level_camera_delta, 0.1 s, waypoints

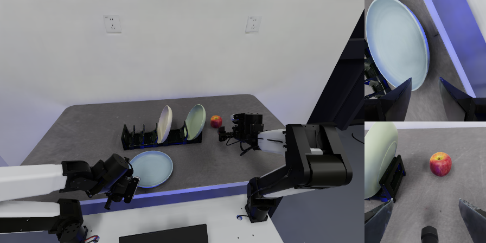R 212 508 647, -30 47 83, 95 10 29, 88. L -201 564 408, 19 79 58, -33 61 -72, 36. Camera 627, 0 58 82, 100 0 0

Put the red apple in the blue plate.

R500510560483490488500 L450460505499503500516
